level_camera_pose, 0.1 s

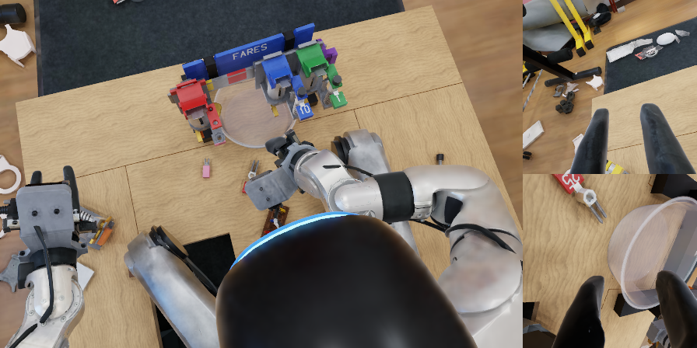R 33 663 191, -31 85 43, -50 -53 68, 36. L -275 514 112, -28 29 92, 91 40 15, 24. Camera 942, 0 97 22, 100 0 0
R508666298469585543450447568036 L431629278472529592591540515024

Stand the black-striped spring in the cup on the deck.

R512671290475591534448458574036 L430627279472528592590541516025
